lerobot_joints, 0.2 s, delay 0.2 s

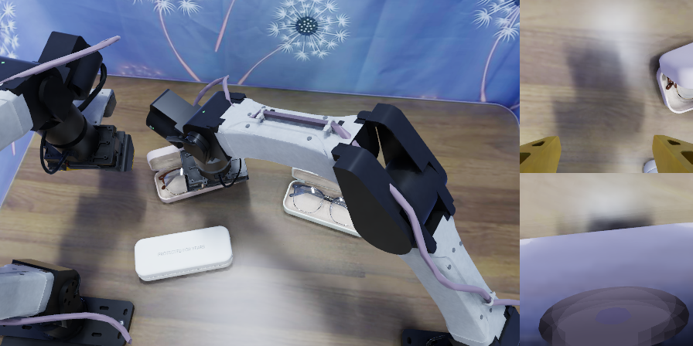R joints 61 134 109 -52 13 41, 272 114 20, 28 8 -96, 32 -95 1, 50. L joints -8 69 52 -62 -2 -12, 225 286 114, 21 2 -98, 8 -100 0, 59. Camera -118 -4 709, 50 5 -86, 10 -100 0
{"right_j1.pos": 61.0, "right_j2.pos": 134.3, "right_j3.pos": 108.6, "right_j4.pos": -52.1, "right_j5.pos": 12.5, "right_j6.pos": 40.9, "right_grip.pos": 53, "left_j1.pos": -7.8, "left_j2.pos": 68.8, "left_j3.pos": 52.3, "left_j4.pos": -61.8, "left_j5.pos": -2.1, "left_j6.pos": -11.8, "left_grip.pos": 62}

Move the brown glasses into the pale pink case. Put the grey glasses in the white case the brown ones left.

{"right_j1.pos": 60.9, "right_j2.pos": 133.2, "right_j3.pos": 109.1, "right_j4.pos": -52.6, "right_j5.pos": 12.1, "right_j6.pos": 40.9, "right_grip.pos": 69, "left_j1.pos": -7.8, "left_j2.pos": 68.8, "left_j3.pos": 52.3, "left_j4.pos": -61.8, "left_j5.pos": -2.1, "left_j6.pos": -11.8, "left_grip.pos": 63}
